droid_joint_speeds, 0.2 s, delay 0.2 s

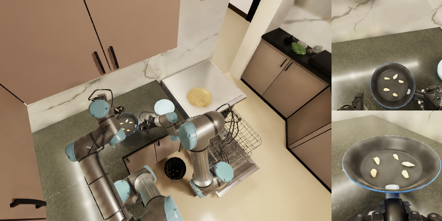R joints 98 -63 126 -188 -51 137, 448 157 797, 23 74 -64, 96 -29 1, 29. L joints -77 -55 -111 -77 82 -167, 388 287 1133, 47 5 -88, 14 -99 2, 88. Camera -149 75 1960, 52 -10 -85, -18 -98 0

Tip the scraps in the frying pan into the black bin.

[-0.41, -0.42, 0.19, 1.42, 0.04, -1.51, 1.00, 0.00, 0.00, 0.00, 0.00, 0.00, 0.00, 0.00]
